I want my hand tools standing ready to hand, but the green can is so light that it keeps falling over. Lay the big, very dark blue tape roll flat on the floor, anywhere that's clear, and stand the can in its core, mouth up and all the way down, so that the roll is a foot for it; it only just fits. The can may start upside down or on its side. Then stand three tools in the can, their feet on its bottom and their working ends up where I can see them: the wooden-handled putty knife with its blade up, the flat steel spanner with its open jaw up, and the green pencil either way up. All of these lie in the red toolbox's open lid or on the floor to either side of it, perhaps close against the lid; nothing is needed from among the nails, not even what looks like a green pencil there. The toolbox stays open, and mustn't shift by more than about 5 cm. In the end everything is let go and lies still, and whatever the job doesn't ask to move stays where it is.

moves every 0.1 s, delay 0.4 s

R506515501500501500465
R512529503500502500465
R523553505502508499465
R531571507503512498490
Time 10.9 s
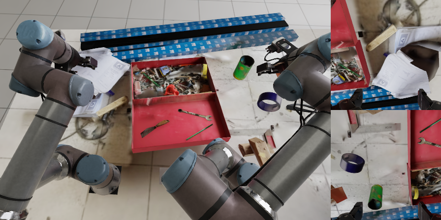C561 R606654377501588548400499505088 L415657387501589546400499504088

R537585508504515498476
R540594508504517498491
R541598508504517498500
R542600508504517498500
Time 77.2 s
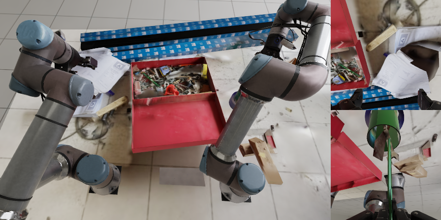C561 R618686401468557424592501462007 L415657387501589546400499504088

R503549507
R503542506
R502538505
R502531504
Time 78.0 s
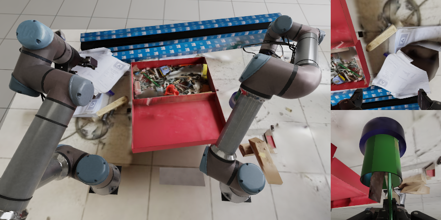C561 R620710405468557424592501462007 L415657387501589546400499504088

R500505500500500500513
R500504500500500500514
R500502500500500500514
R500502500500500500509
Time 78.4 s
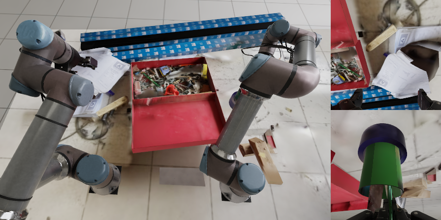C561 R621715405468557424593501462007 L415657387501589546400499504088

R500501500
hold
R502493506
R505485513
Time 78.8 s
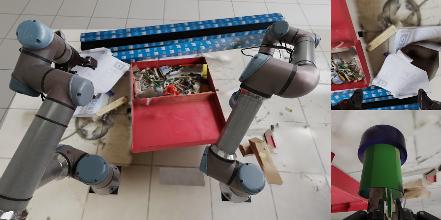C561 R621716406468557424593501462020 L415657387501589546400499504088

R510471525
R514460535
R515443538
R514429537
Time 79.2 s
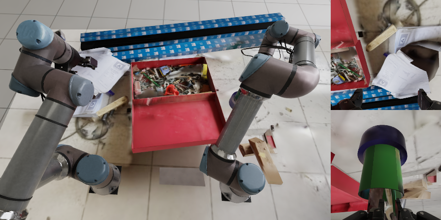C561 R621716406468557424593501462020 L415657387501589546400499504088

R510435527
R507446518
R503464509
R501478505
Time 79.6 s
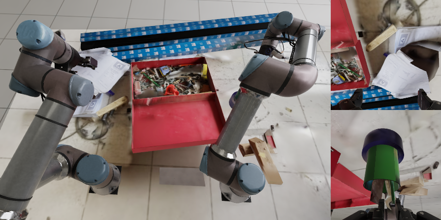C561 R624705414469557424593501462020 L415657387501589546400499504088

R500488502
R500494501
R500497501
hold
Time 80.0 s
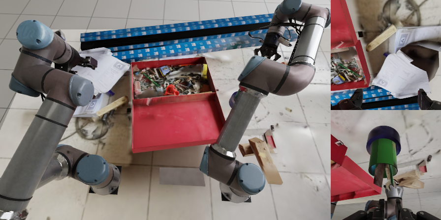C561 R626694419469557424593501462020 L415657387501589546400499504088

hold
hold
hold
hold
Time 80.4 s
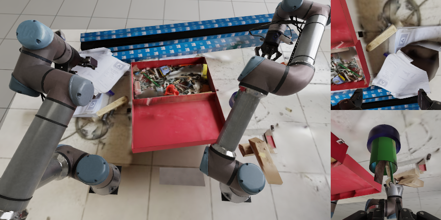C561 R626692419469557424593501462020 L415657387501589546400499504088

hold
hold
hold
hold
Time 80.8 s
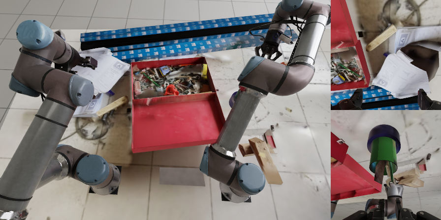C561 R626692419468557424593501462020 L415657387501589546400499504088

hold
hold
hold
hold
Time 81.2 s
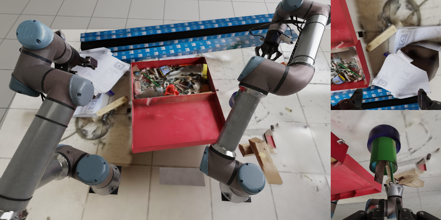C561 R626692419468557424593501462020 L415657387501589546400499504088

hold
hold
hold
hold
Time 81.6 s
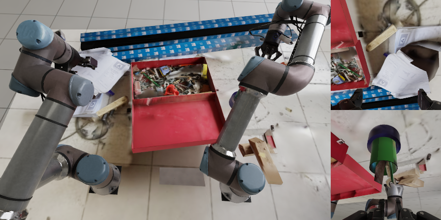C561 R626692419468557424593501462020 L415657387501589546400499504088

done
